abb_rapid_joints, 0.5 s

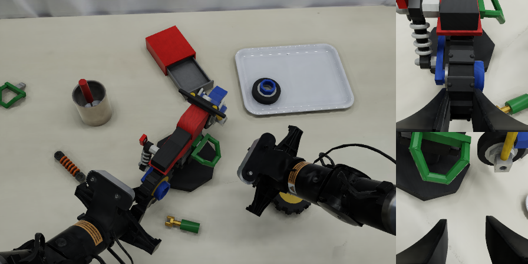R joints 34 83 -26 -25 -7 -5, 271 -114 97, 55 42 -72, 80 -50 32, 34. L joints -53 83 -11 -25 -32 10, 207 88 92, 63 -49 -60, -62 -79 0, 21. Camera -6 20 737, 47 -5 -88, -4 -100 4
T_ROB_R: MoveAbsJ [34.3,83.1,-26.2,-25.4,-7.0,-5.5], vmax, fine, tool0;
T_ROB_R: g_MoveTo 33.6;
T_ROB_L: MoveAbsJ [-53.2,83.3,-11.5,-24.9,-31.8,9.9], vmax, fine, tool0;
T_ROB_L: g_MoveTo 21.0;

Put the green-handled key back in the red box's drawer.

T_ROB_R: MoveAbsJ [34.4,87.6,-17.0,-37.1,-29.6,3.3], vmax, fine, tool0;
T_ROB_R: g_MoveTo 34.3;
T_ROB_L: MoveAbsJ [-52.8,83.6,-11.5,-24.9,-32.1,9.2], vmax, fine, tool0;
T_ROB_L: g_MoveTo 0.0;
